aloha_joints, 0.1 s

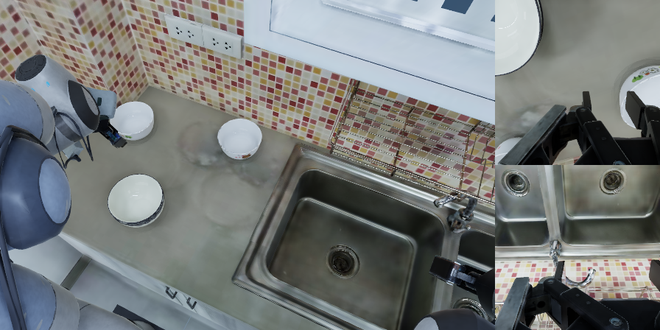R joints -3 -62 -7 -160 -4 125 -6, 347 -303 379, 44 0 -90, 0 100 0, 88. L joints 5 1 32 -138 -22 147 75, 442 551 165, 25 -4 -97, 34 94 5, 42. Camera 65 -30 962, 48 22 -85, 42 -91 0
[0.080, 0.019, 0.560, -2.401, -0.384, 2.571, 1.308, 0.48, -0.044, -1.076, -0.131, -2.790, -0.070, 2.186, -0.099, 1.00]

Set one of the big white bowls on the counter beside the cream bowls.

[0.084, 0.223, 0.483, -2.273, -0.600, 2.706, 1.590, 0.47, -0.044, -1.076, -0.131, -2.790, -0.070, 2.186, -0.099, 1.00]
